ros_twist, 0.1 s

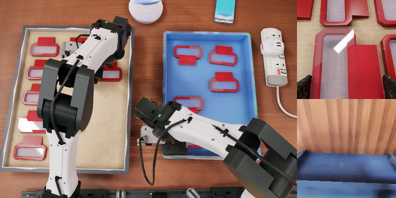R 176 -56 17, -1 -16 -99, 100 -1 -1, 60. L 406 244 54, 4 69 -72, 100 -7 -1, 71. Camera 35 22 888, 30 0 -95, -1 -100 -1

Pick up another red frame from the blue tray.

right_twist: {linear: {x: -0.002, y: -0.002, z: 0.017}, angular: {x: -0.02, y: -0.03, z: 0.03}}
right_gripper: {position: 0.059}
left_twist: {linear: {x: -0.001, y: 0.005, z: 0.000}, angular: {x: 0.00, y: 0.00, z: 0.00}}
left_gripper: {position: 0.055}
